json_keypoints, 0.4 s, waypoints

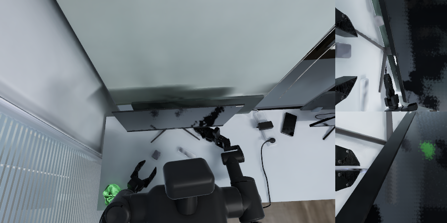R 475 -156 17, 63 72 -30, 75 -66 0, 9. L 207 156 126, 80 -53 -27, -55 -83 0, 72. Camera 33 53 1251, 42 -1 -91, -5 -100 -1
{"right": {"points": [399.1, -241.7, 53.8, 463.6, -146.3, 17.3, 485.5, -165.5, 17.3]}, "left": {"points": [110.2, 219.3, 159.0, 181.1, 117.2, 126.2, 232.0, 193.9, 126.7]}}

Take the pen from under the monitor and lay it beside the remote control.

{"right": {"points": [322.9, -306.5, 88.7, 391.2, -214.4, 52.0, 406.2, -227.7, 52.0]}, "left": {"points": [110.1, 219.2, 159.0, 180.8, 116.7, 126.2, 232.2, 194.3, 126.6]}}
